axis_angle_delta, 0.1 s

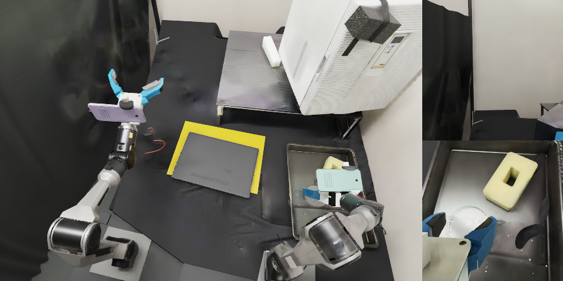R 273 -436 27, 57 5 -82, 9 -100 0, 86. L 525 256 351, 96 -3 28, -3 -100 -1, 135. Camera -111 -40 969, 53 3 -85, 8 -100 1

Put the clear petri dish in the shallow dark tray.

right position: 0.1 0.0 -0.5; rotation: 0.82 -0.23 -0.52 1.0; gripper: 8.1
left position: 0.0 0.0 0.0
